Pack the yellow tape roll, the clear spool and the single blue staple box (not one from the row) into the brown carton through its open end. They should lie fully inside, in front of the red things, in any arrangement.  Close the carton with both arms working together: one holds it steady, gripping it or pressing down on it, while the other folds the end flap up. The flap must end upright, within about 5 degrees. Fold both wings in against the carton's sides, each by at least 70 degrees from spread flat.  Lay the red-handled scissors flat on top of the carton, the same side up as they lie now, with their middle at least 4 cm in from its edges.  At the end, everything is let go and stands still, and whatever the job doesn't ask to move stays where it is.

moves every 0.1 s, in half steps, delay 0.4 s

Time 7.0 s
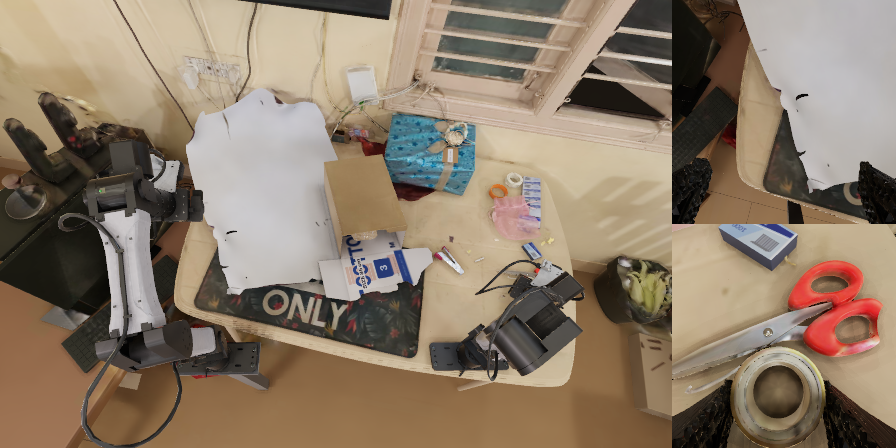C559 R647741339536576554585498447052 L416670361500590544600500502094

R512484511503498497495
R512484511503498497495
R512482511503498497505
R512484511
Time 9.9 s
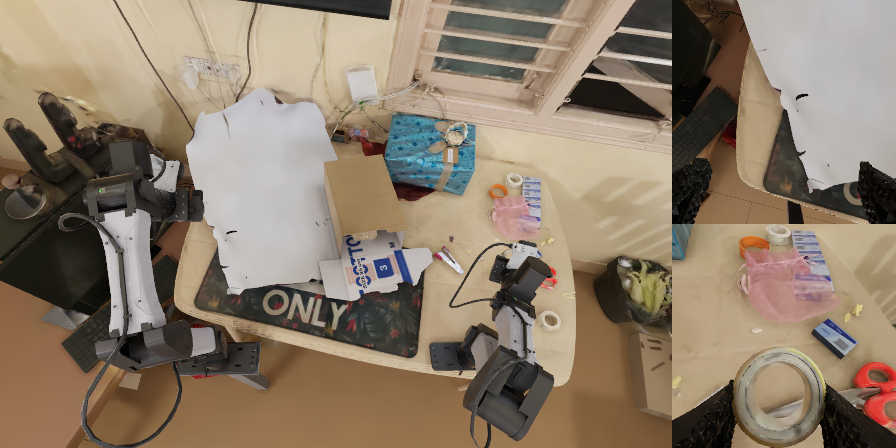C559 R628723355538552577592485465051 L416670361500590544600500502094

R399478511527484508500
R400482500526484510500
R404478491526484514500
R402472489525482516500
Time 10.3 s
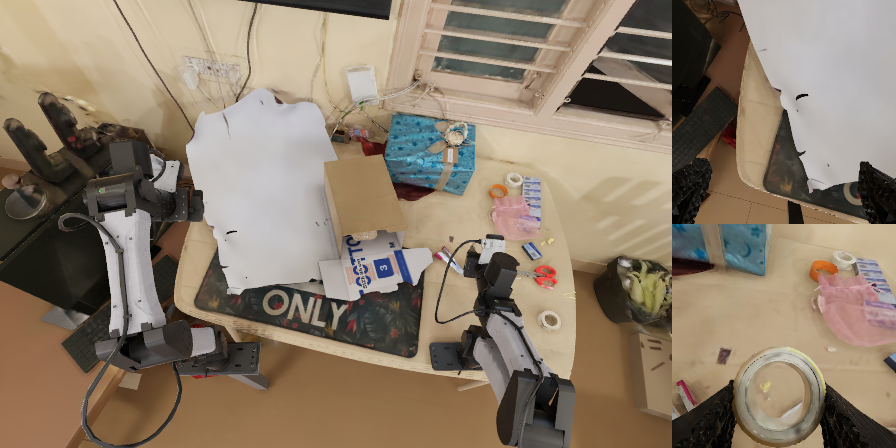C559 R608722361521546586598486483051 L416670361500590544600500502094

R397456494528484521500
R389442500529484525500
R386450497525486526500
R384458495519488527500
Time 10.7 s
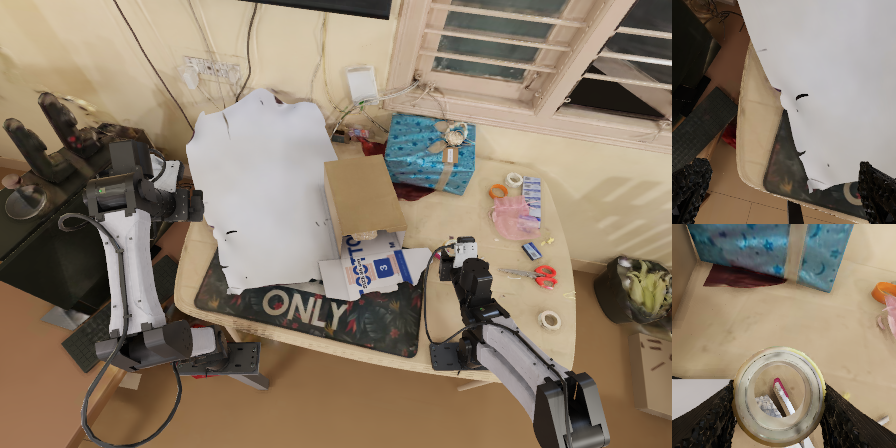C559 R587722361502541591599490502051 L416670361500590544600500502094

R379452494520490529500
R372440496521494533500
R370438496520498537500
R372442496520502539500
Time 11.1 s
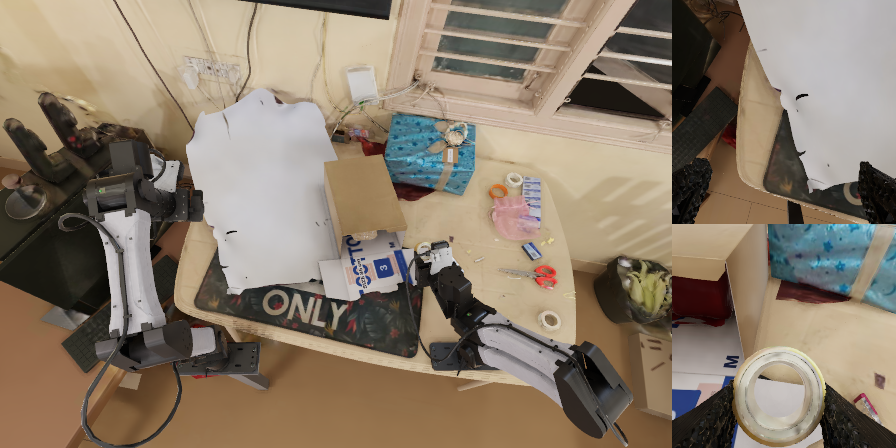C559 R565721358483537591598494521051 L416670361500590544600500502094

R381454502517506536500
R390472508513510532500
R426488539509520523500
R457498564507526516500
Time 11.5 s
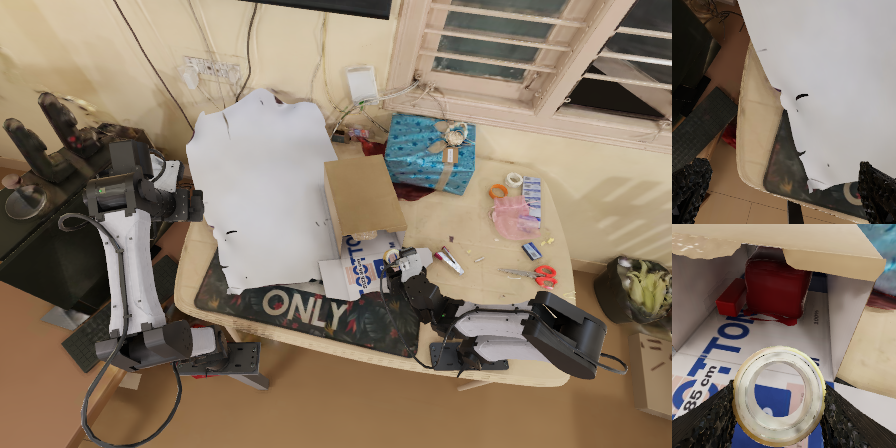C559 R543722354469536588594497534051 L416670361500590544600500502094

R486508564504526509500
R500518555503524505500
R503528531498514498500
R500536516495506493500
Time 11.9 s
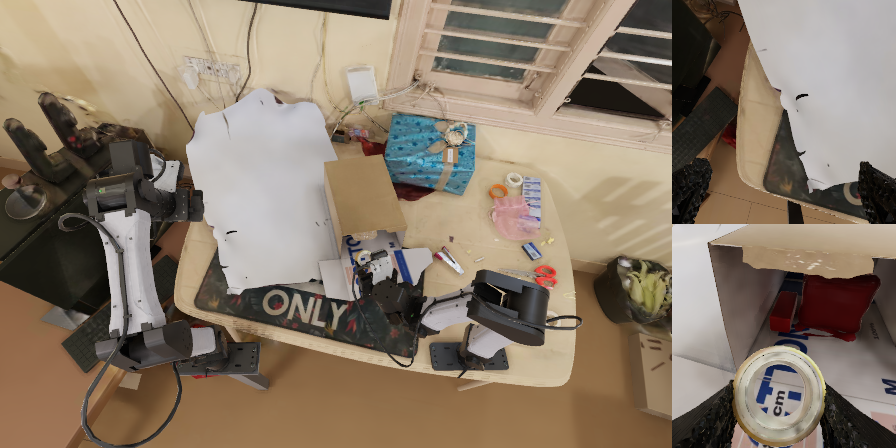C559 R525724355466532589594501535051 L416670361500590544600500502094

R502518511
R503508507
R503500507
R503500507
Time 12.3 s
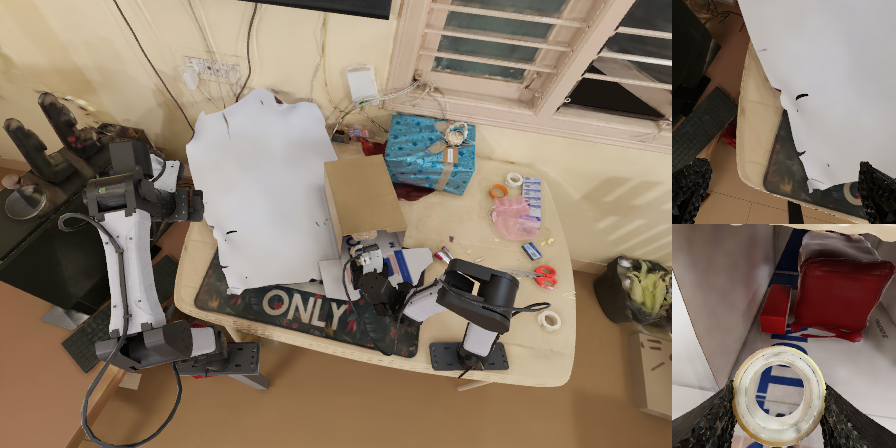C559 R523730361474535590596498529051 L416670361500590544600500502094

R503500507
R503500507
R501500506
R501500506
R503500507
R503500505
R503500505
R503500505
R503500505
R503500505
R502500502
R502498502
R502498500500502502500
R502498500500502500514
hold
R502500500500500500506
hold
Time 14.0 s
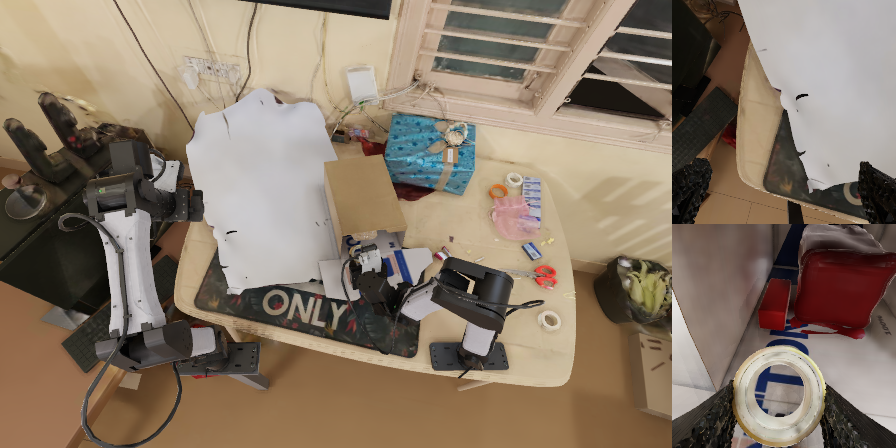C559 R522731362474536590596498528051 L416670361500590544600500502094

R509500479500496500500
R515502460498492498500
R521504441499486496500
R522500427499482496500
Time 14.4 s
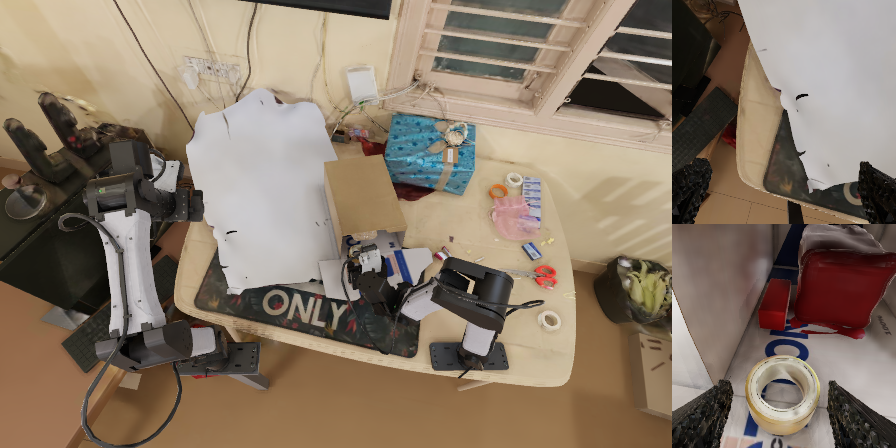C559 R522731362474536590596498528062 L416670361500590544600500502094

R518502436499484496495
R519506451499488496495
R507510485499496496490
R496510509498504498490
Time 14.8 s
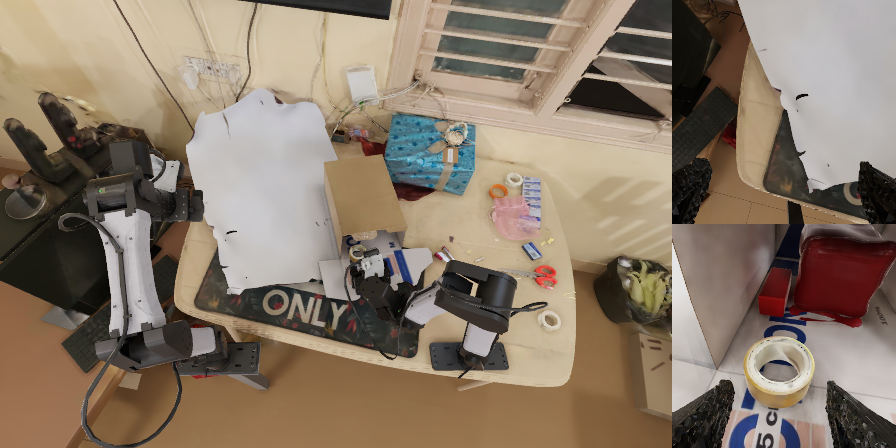C559 R525733357472538588595495532062 L416670361500590544600500502094

R485506531500508500490
R476506544502510502490
R482506551502514502490
R482506551502512502490
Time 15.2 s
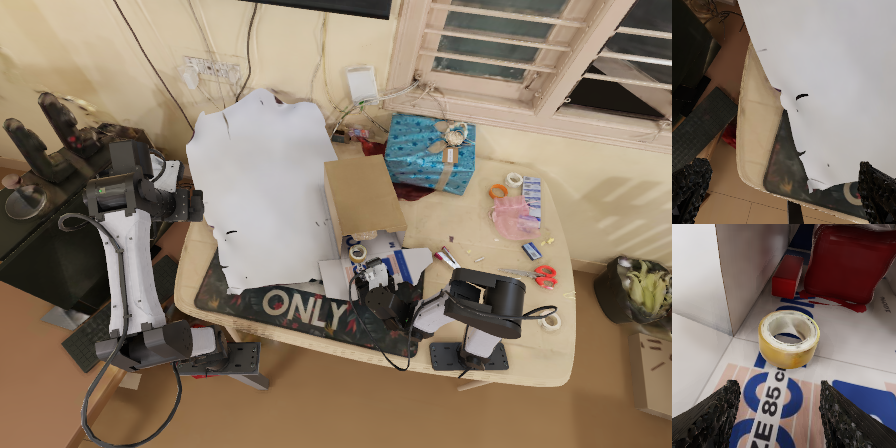C559 R525734351468539586593494537051 L416670361500590544600500502094

R481500551503512505490
R482500551503512505490
R487502542503510505494
R491502533502508502500
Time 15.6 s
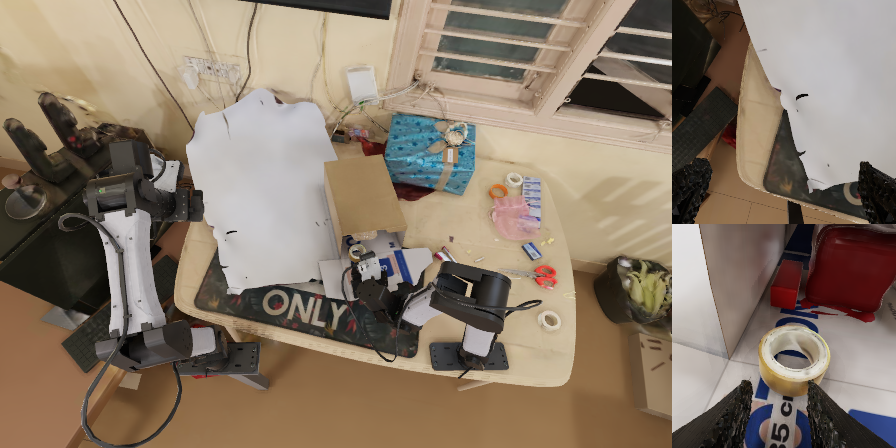C559 R522735358472538588595495532036 L416670361500590544600500502094

R496502518
R500500510
R503504503
R503506503
